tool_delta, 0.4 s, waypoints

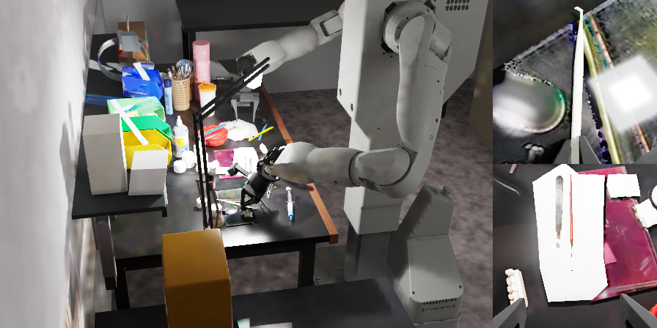R -4 1011 2045, 0 67 -74, -100 0 0, 59. L -8 1112 1636, -48 86 18, 34 -1 94, 5. Camera 1131, 0 51 86, 100 0 0

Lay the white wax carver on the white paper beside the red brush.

R500500500500500500501 L528498439501533501495
